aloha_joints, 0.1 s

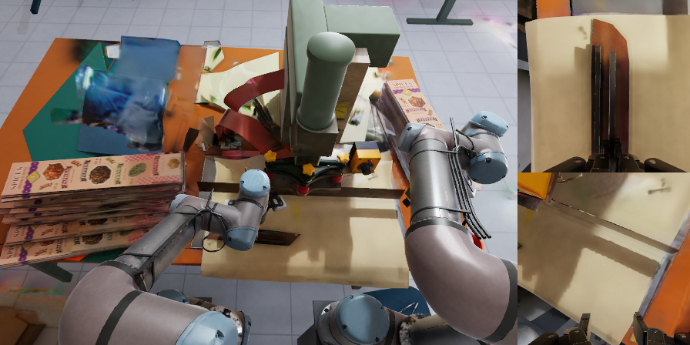R joints -110 -90 -109 -88 100 136, 337 -454 185, -21 26 -94, 35 -88 -32, 48. L joints -104 -81 -140 -49 90 81, 285 31 58, 0 0 -100, 100 -7 0, 6. Camera -124 19 1043, 54 0 -84, 2 -100 1
[-1.818, -1.406, -2.452, -0.849, 1.578, 1.411, 0.07, -1.926, -1.564, -1.895, -1.538, 1.752, 2.378, 0.55]

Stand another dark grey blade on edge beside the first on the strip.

[-1.818, -1.406, -2.452, -0.849, 1.578, 1.411, 0.00, -1.984, -1.645, -1.780, -1.345, 1.613, 2.372, 0.55]
